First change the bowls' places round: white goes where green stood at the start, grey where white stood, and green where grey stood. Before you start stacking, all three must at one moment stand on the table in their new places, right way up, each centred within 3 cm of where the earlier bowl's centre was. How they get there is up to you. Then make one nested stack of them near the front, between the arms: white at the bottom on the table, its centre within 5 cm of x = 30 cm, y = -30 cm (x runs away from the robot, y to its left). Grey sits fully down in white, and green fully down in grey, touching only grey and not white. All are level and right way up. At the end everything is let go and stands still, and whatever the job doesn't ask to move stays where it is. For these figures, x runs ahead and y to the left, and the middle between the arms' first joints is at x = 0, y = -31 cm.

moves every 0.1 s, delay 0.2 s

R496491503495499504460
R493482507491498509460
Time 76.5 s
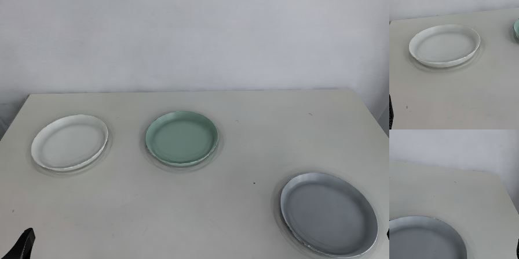C545 R575590294496522598600493506094 L430596294498529596600507500094

R486468518484497514460 L499497502496498497460
R480459527481497518464 L499494503491496495460
R474460540477497520476 L498489508485494490460
R469465548475498521491 L499478513483492487464
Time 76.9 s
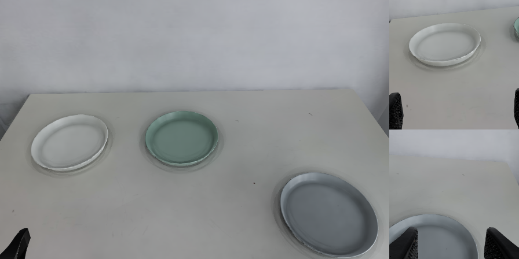C545 R573585296491533594600503508040 L429597294498532595600506500070

R465477554475499520500 L499473522482491484476
R462485557475499519500 L499474527481490482491
R459496558476500517500 L497480534481489480500
R457502557476500515500 L496484538481488479500
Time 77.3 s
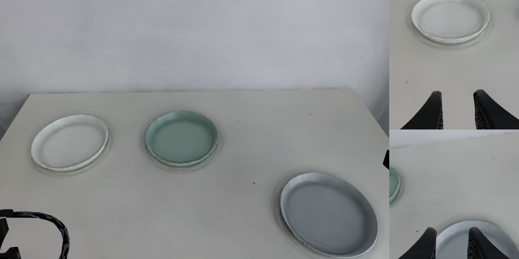C545 R563575312480555581596527505024 L428595297494552585599495510025

R456511553478501513500 L494490543481489479500
R456515549479501512500 L494494545482489479500
R455521544480501512500 L491500548483489478500
R454524541480501511500 L489505549484488477500
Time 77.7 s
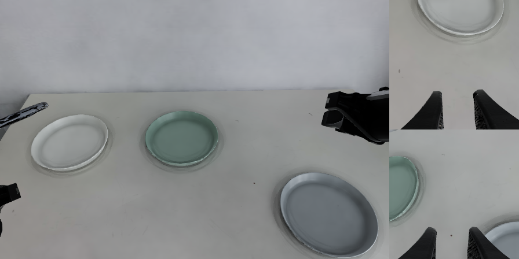C545 R550579333472572563591541494024 L425593308496572569594480527025

R454528535481501510500 L487511550484487476500
R455530530481501509500 L486515550485487476500
R456532524482501509500 L484521548487487475500
R456532520482501508500 L484524546488488475500
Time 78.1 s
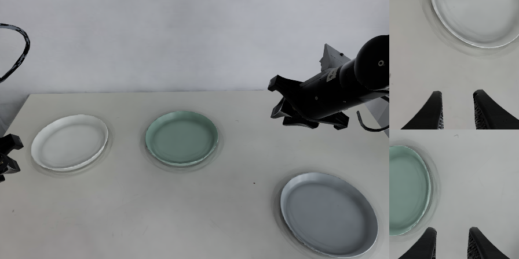C545 R536593349466582546586547481024 L419599324504586552583468546025

R458531514484501508500 L486524540490489476500
R460528510485501507500 L488521535492490477500
R466519503487501506500 L493513527494492480500
R471510500489500506500 L498505522497494483500
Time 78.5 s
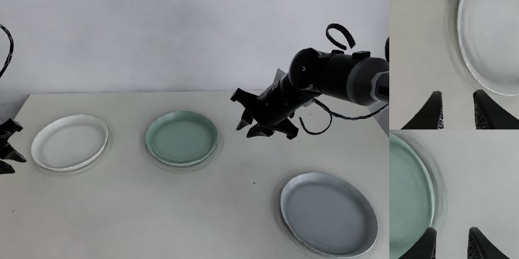C545 R523613359462588529582546468024 L409614338516591539566461565025

R481492495494499505500 L506492514500498487500
R489478493498498504500 L511482508502500490500
R493469492500498503500 L514475505503502492500
R494466492501498503500 L515473504503502494500
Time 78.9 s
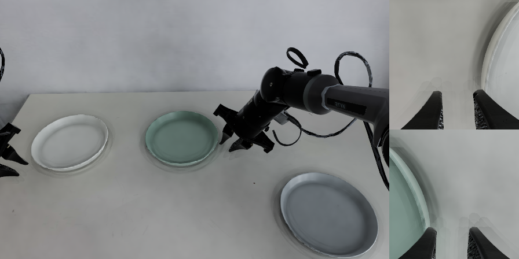C545 R516626361461590520580544460024 L404624343522591534555459573025

R494466492501497503500 L515473504503503494500
R495467491500497503500 L515474504503502494500
R495469493501497503500 L514476503503503495500
R496473496502498503500 L512482501502502496500
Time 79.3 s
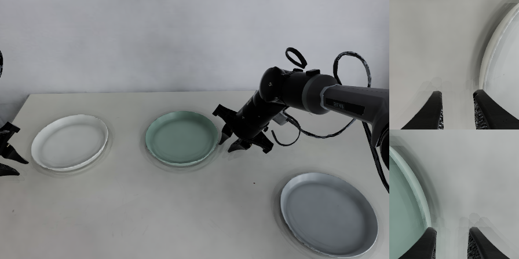C545 R516625360460590519580544459024 L404622344524591535554458573025

R497483498 L509490499501502497500
R499493498 L506497498
L503500499
L502501499
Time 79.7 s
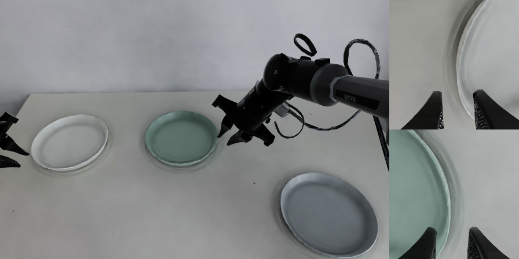C545 R515618359458589519580547461024 L407617345527589537553454571025

hold
hold
hold
hold
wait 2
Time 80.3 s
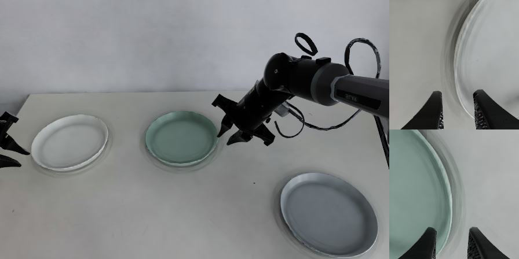C545 R514618359457588519580547462024 L407617345528589537553454571025

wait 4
R496509505
R491519508
R487526510 L499510507
R486530510 L499519513499499499500
R488524509 L501526516
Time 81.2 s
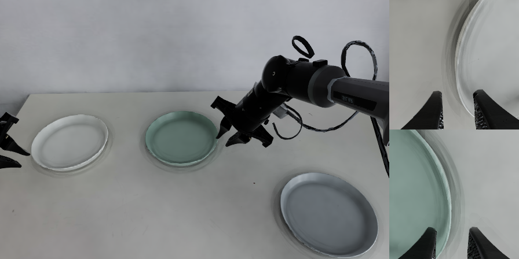C545 R513620360457589519580547462024 L407617345528589537553454571025

R491518508 L503529517
R494510507 L503524514
R496505506 L502518511
R497503505501501499495 L500510508
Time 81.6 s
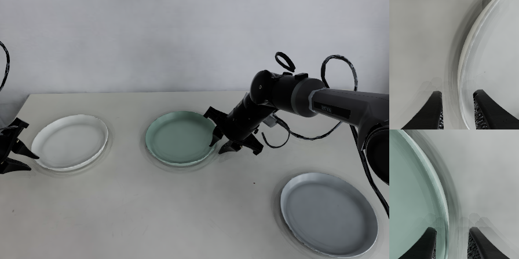C545 R510628361458589518580546461024 L408625348529589536552454572025

R498502504501501499495 L499505506
R499502503 L498503504501500501494
R500502503 L497502504501500501494
R501502504501500500494 L497502503
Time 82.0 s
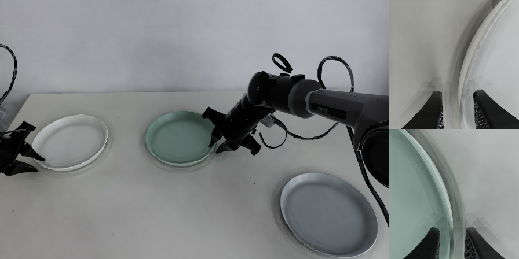C545 R509628361458589518580546461020 L409628349529589536552454572023

R500501503501500500494 L498502502
R500501502501500500493 L498502502500500501494
R500500501501500500495 L499501502500500501494
R500499500500500500487 L499500501500500501493
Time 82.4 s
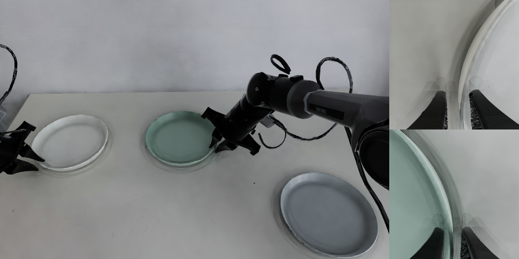C545 R509629362458589519580546461014 L409628350529589536552454572018

R500500500500500500489
L499500500500501500488
L499500500500501500489
R501489499
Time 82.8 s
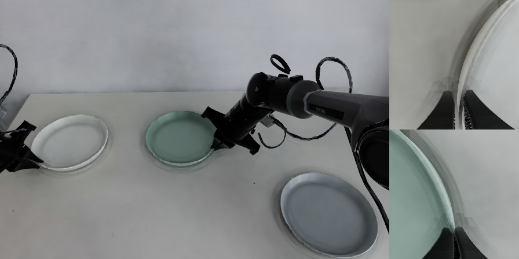C545 R509629363458589520580547461004 L409628351528589537552454572007

R501478499
R512463501 L501490499
R522449504500502500496 L501479499
R541450510501504501496 L513465501499503499497
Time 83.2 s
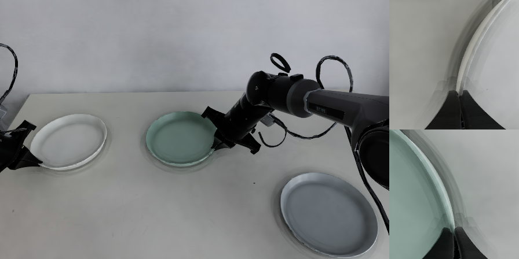C545 R510627362459589519580545461004 L409628351528589537553454571004

R558458514501507500496 L525453504500505499497
R568473515500508500496 L543456508501509500497
R571482515500507500496 L557464510501513499497
R570490513500506500496 L565477511501514499497
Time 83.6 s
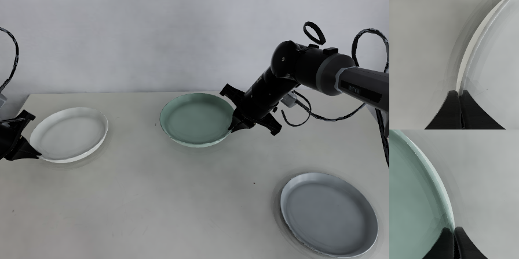C545 R522615366459589521578546458004 L412620351530589534556455570004

R569495512500506501496 L567483512501515499497
R563499511500505501496 L567489513502514499497
R557502509500505502496 L567493514502514499497
R544504507499504502496 L566501514501514499497
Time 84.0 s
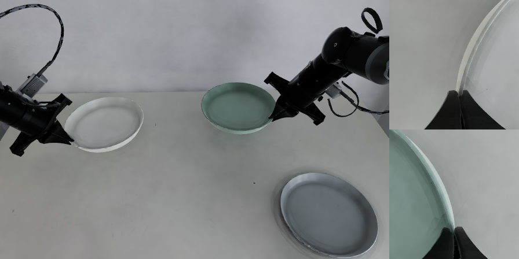C545 R545613371462589525575545452004 L433613355535589528567455558004

R533506506499503502496 L565506514500514499497
R517504502 L560508514501512499497
R506501500 L556508513501511499497
R499499499 L544506511501508499497
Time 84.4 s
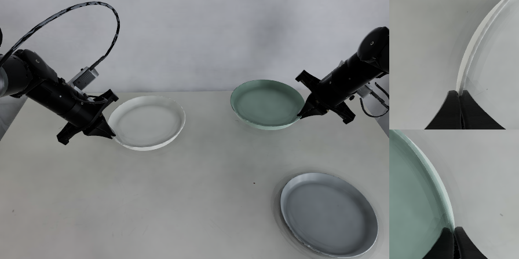C545 R561614374464589527573545449004 L455615360540589522577454545004

R497498498 L534504510502506499497
R496498498 L519498507502503499497
R497498498 L509494505
R497499499 L503491504
